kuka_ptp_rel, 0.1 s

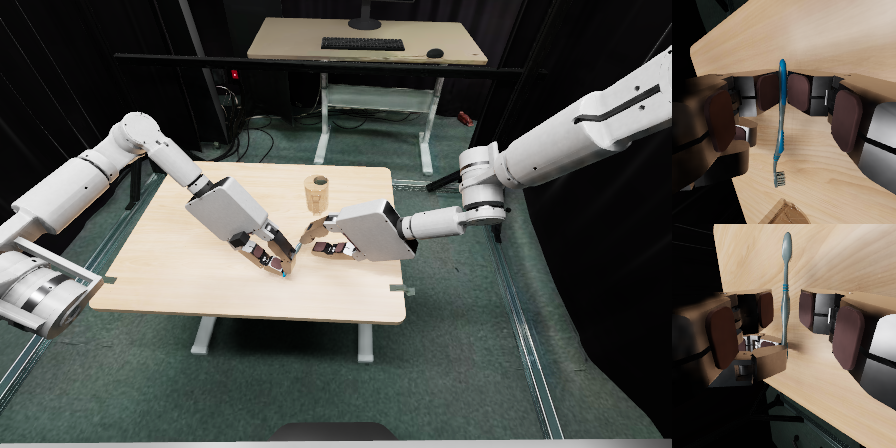R joints 10 95 100 70 -88 -36 121, 594 59 64, 34 72 -60, -19 -57 -80, 39. L joints -139 -81 123 -52 114 -92 -5, 529 116 35, -19 -57 -80, 24 76 -60, 15. Torso joints 137. Base. Camera 63 -2 732, 67 -1 -74, -1 -100 1

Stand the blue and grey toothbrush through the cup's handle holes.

R: PTP_REL {A1 -1.54, A2 1.08, A3 0.13, A4 -2.34, A5 -0.25, A6 0.60, A7 1.17}
R: GRIP(38.0)
L: GRIP(14.2)
